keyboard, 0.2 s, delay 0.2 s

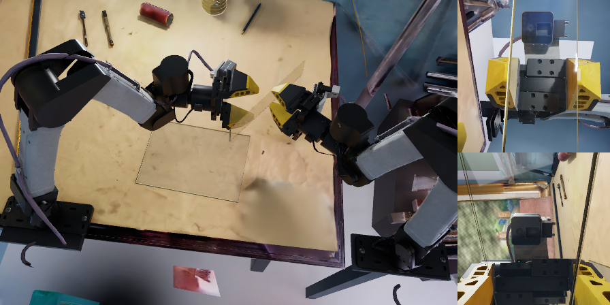R 122 673 472, -75 3 66, 2 100 -2, 52. L 64 674 461, 99 3 -10, 3 -100 3, 94. Camera 820, 2 89 45, 100 -2 0

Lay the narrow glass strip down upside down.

R> x6 L> d3 f1 s2
